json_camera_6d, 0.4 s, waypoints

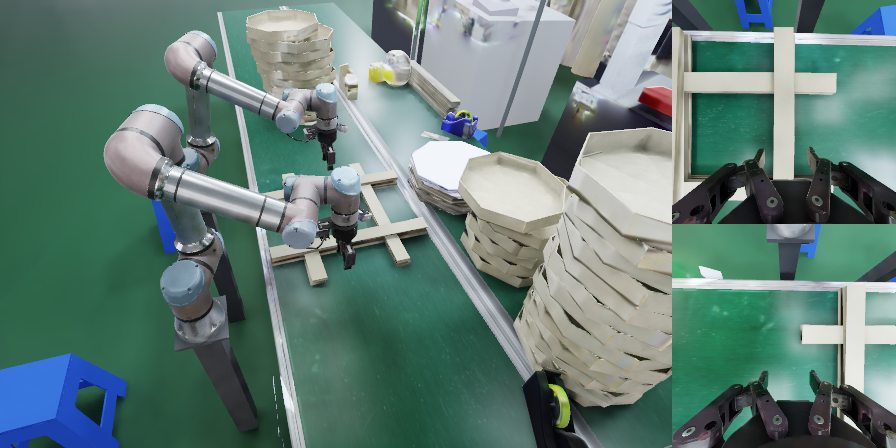R 25 106 1152, 1 72 70, -27 -67 69, 68. L -33 -246 1524, 1 72 69, -27 -66 70, 68. Camera 1047, -1 -72 -69
{"right": {"position": [0.025, 0.106, 1.152], "rotation": [-0.963, 0.192, -0.190, -0.270, -0.669, 0.692], "gripper": 0.068}, "left": {"position": [-0.033, -0.246, 1.524], "rotation": [-0.962, 0.196, -0.190, -0.272, -0.663, 0.698], "gripper": 0.068}}

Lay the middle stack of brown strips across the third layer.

{"right": {"position": [0.025, 0.106, 1.152], "rotation": [-0.963, 0.191, -0.191, -0.270, -0.669, 0.693], "gripper": 0.068}, "left": {"position": [-0.033, -0.249, 1.521], "rotation": [-0.962, 0.196, -0.188, -0.271, -0.662, 0.698], "gripper": 0.068}}
